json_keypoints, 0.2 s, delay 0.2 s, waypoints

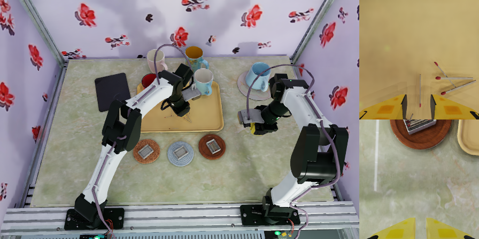R 282 -269 119, -5 33 -94, 99 11 -1, 9. L 428 -4 37, 13 -19 -97, -85 -53 -1, 23. Camera -158 16 955, 51 -1 -86, -2 -100 0
{"right": {"points": [287.4, -308.2, 232.8, 267.3, -270.8, 119.6, 296.5, -267.5, 119.3]}, "left": {"points": [412.1, 18.1, 153.8, 409.6, -15.8, 36.7, 445.8, 6.9, 37.2]}}

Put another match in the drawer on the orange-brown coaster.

{"right": {"points": [287.8, -308.2, 231.9, 267.8, -271.3, 118.6, 296.9, -268.0, 118.3]}, "left": {"points": [410.9, 21.9, 142.9, 409.5, -11.6, 25.8, 444.6, 10.3, 26.4]}}
